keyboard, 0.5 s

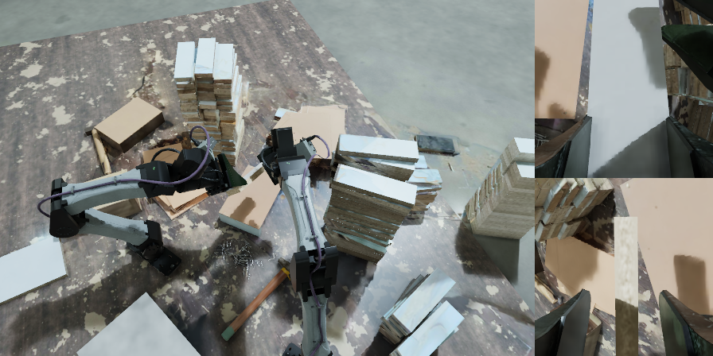R 10 851 667, -9 72 69, 52 62 -58, 49. L -83 847 597, 67 49 55, 68 -71 -19, 51. Camera 1103, 1 81 59, 100 -1 0

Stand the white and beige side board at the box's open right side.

R> a7 f23 w10 k1 q1 x3 L> x42
